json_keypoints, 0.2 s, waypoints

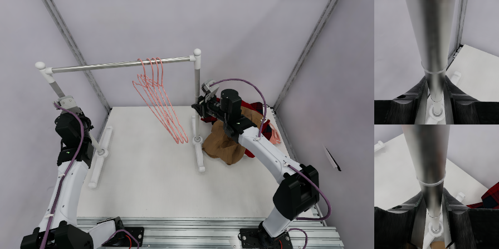R 464 -18 329, 70 70 -12, 71 -70 3, 18. L 381 469 332, 83 56 -10, 55 -83 -6, 19. Camera -75 -2 861, 62 3 -78, 1 -100 -2
{"right": {"points": [379.7, -102.6, 342.9, 450.3, -4.8, 328.1, 477.5, -31.9, 329.2]}, "left": {"points": [282.1, 402.6, 343.8, 391.9, 453.0, 330.8, 370.5, 485.4, 333.2]}}

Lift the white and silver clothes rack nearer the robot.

{"right": {"points": [378.7, -104.6, 318.2, 454.8, -12.5, 303.1, 469.2, -26.4, 303.6]}, "left": {"points": [279.7, 399.3, 315.5, 383.0, 459.0, 299.4, 371.8, 475.4, 300.7]}}
